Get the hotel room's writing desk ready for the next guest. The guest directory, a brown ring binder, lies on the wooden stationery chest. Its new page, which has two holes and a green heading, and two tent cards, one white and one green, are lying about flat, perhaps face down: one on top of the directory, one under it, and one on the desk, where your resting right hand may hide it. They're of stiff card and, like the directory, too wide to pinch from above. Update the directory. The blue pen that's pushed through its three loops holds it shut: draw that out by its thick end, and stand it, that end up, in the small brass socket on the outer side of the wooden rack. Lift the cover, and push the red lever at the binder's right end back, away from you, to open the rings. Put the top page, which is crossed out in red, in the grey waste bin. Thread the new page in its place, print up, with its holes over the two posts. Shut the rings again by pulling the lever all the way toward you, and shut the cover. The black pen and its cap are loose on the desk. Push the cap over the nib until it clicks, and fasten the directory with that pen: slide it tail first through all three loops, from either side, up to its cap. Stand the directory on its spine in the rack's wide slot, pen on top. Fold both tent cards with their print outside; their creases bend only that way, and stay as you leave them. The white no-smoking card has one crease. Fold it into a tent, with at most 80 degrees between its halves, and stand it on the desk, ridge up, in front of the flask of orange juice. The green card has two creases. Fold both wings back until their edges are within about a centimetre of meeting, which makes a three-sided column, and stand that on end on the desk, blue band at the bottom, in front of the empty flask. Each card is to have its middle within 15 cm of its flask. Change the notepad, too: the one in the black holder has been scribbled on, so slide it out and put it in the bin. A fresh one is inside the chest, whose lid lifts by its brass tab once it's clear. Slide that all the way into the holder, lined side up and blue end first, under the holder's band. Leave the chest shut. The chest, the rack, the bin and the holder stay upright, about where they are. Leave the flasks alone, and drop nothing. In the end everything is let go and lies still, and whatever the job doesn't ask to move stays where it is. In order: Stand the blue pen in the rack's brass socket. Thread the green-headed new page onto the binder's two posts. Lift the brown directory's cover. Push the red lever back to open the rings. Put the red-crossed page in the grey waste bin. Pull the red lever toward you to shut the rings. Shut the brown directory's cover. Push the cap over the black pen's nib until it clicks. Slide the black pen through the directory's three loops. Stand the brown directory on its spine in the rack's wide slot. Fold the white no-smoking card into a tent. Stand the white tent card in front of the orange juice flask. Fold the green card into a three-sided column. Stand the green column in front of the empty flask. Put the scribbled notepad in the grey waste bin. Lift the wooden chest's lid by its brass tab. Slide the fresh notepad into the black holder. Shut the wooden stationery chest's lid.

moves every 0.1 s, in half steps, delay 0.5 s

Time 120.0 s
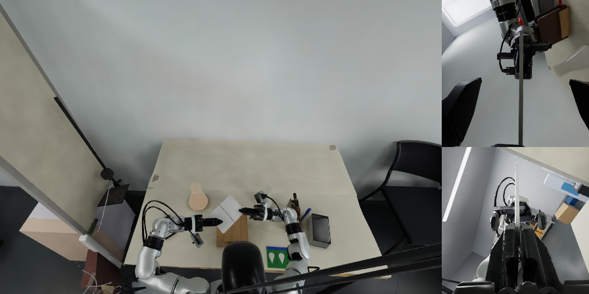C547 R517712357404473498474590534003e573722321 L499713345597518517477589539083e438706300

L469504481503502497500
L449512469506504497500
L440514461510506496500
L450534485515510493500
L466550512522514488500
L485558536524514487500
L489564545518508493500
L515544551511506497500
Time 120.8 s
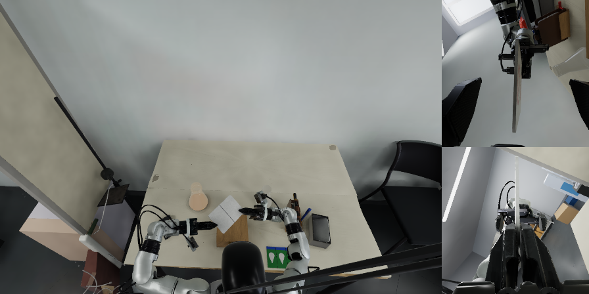C547 R516712357404473498474590534003e573722321 L493715342598515516480590539083e437707297

L535524553507504499500
L536510543
L529510534500500503500
L513510518
L506506508
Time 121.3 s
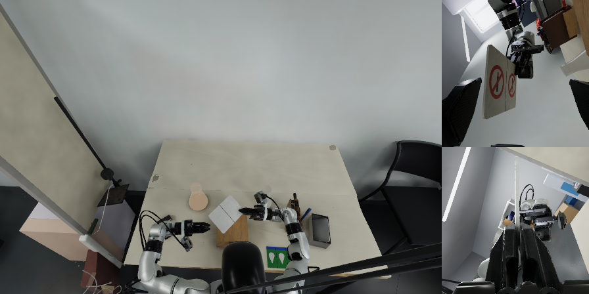C547 R516712357404473498474590534003e573722321 L489724345600502508494585553083e439715301

L501504501
hold
hold
hold
hold
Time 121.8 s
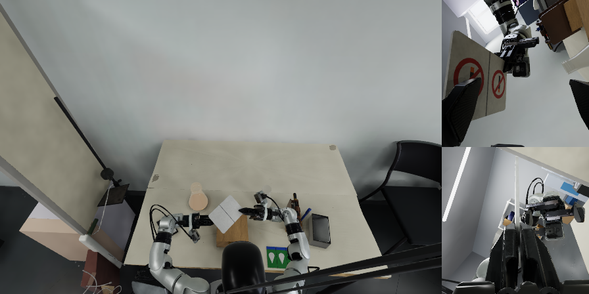C547 R516712357404473498474590534003e573722321 L495725353600500506497583556083e444719309

hold
hold
hold
hold
L507478496
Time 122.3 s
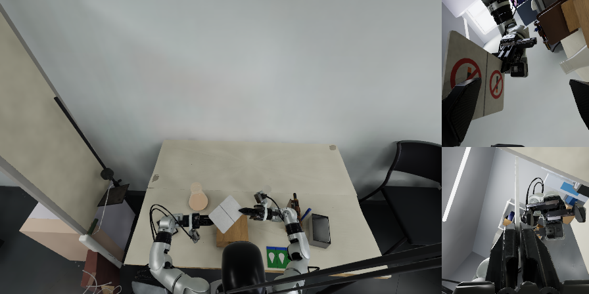C547 R516712357404473498474590534003e573722321 L495726353600501507495583555083e444719309

L514458489496500501500
L522442486494500500500
L525438486493500499500
L527442493
L528446500
L531452505
L531454508500500494500
